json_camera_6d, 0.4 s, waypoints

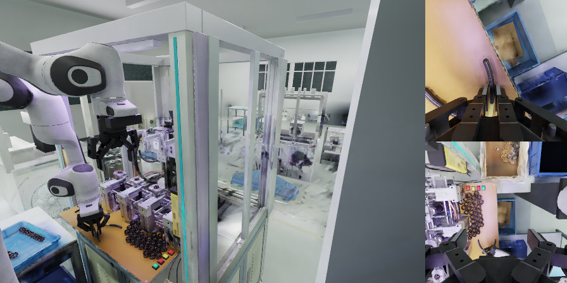R -293 68 619, -2 96 29, -58 23 -78, 85. L -527 412 913, -3 94 35, -88 14 -46, 9. Camera 897, 0 -96 -29
{"right": {"position": [-0.293, 0.068, 0.619], "rotation": [0.811, 0.190, -0.553, -0.584, 0.226, -0.780], "gripper": 0.085}, "left": {"position": [-0.527, 0.412, 0.913], "rotation": [0.476, 0.321, -0.818, -0.879, 0.138, -0.457], "gripper": 0.009}}

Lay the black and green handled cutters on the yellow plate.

{"right": {"position": [-0.293, 0.068, 0.619], "rotation": [0.811, 0.190, -0.553, -0.584, 0.226, -0.780], "gripper": 0.085}, "left": {"position": [-0.526, 0.409, 0.913], "rotation": [0.469, 0.322, -0.822, -0.883, 0.138, -0.450], "gripper": 0.034}}
